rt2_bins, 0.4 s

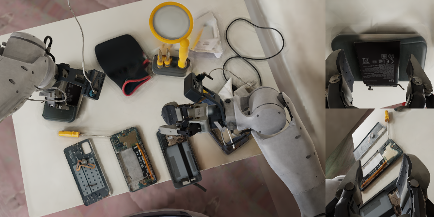R 390 -4 87, -2 98 -21, 78 -12 -62, 50. L 493 229 38, -1 -21 -98, -96 29 -6, 79. Camera 171 10 1084, 25 -1 -97, -6 -100 0

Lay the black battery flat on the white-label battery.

0 128 128 128 128 128 128 153 123 113 171 128 128 128 92
